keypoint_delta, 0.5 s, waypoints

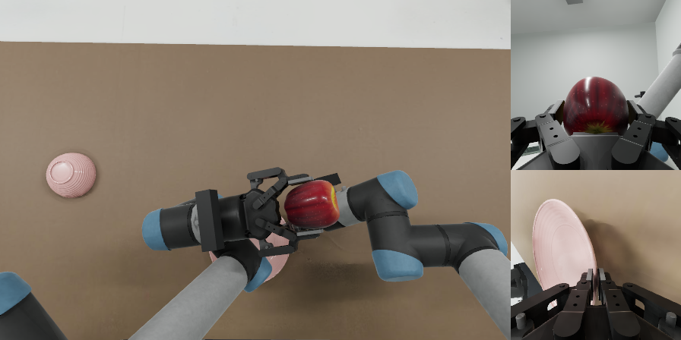R 88 806 -2, -67 70 -25, 66 71 24, 6. L 93 511 33, 92 -38 14, 15 0 -99, 71. Camera 869, 1 99 17, 100 -1 0

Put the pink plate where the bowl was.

R668505554491502562485495550 L500500500494500540506500461
